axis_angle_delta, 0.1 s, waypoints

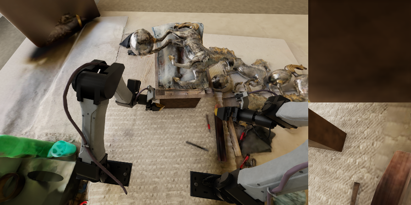R 322 -278 109, 45 61 -65, 35 -79 -50, 94. L 355 20 72, 8 -96 -27, -100 -9 2, 41. Camera 61 1 696, 42 9 -90, 12 -99 -5

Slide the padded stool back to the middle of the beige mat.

right position: 0.4 2.5 -0.4; rotation: 0.47 -0.71 0.53 9.6
left position: -1.7 1.9 -0.4; rotation: -0.95 0.03 -0.31 2.0; gripper: 2.9
